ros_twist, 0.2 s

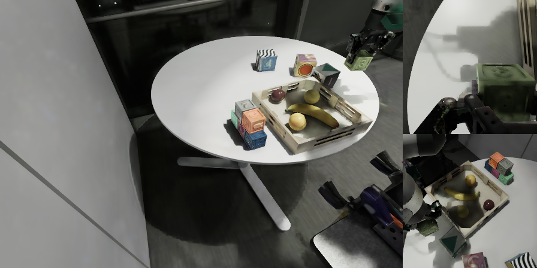R 561 -260 152, 3 2 -100, 35 94 3, 54. Camera 147 533 547, 65 -25 -72, -42 -90 -7

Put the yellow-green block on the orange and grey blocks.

twist: {linear: {x: 0.012, y: 0.272, z: 0.016}, angular: {x: 0.01, y: -0.01, z: 0.15}}
gripper: {position: 0.015}
